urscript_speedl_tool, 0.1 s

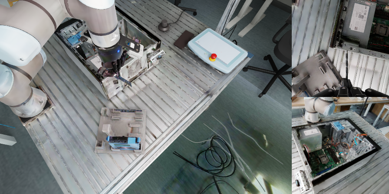R -106 485 340, 0 100 0, 57 0 82, 3. Camera 728, 0 89 45, 100 0 0

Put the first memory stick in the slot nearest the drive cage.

speedl(in_tool([0.236, 0.092, 0.001, 0.00, -0.01, 1.29]), a=5)
rq_move(254)
